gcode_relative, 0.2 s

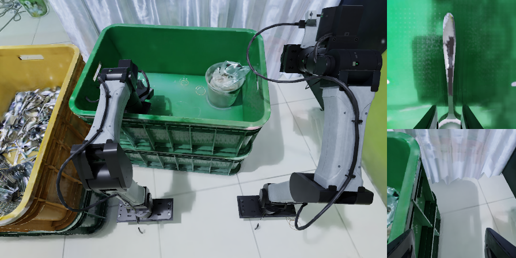R 330 -254 522, 78 -6 -62, -8 -100 0, 59. L 295 232 283, 9 0 -100, -31 -95 -3, 21. Camera -120 33 941, 48 0 -87, -3 -100 -2

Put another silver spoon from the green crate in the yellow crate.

T1 G91 G1 X0.0 Y0.0 Z0.0 A0.0 B0.0 C0.0 S59.9
T2 G91 G1 X1.2 Y0.0 Z-12.7 A-0.1 B2.7 C-0.4 S22.2
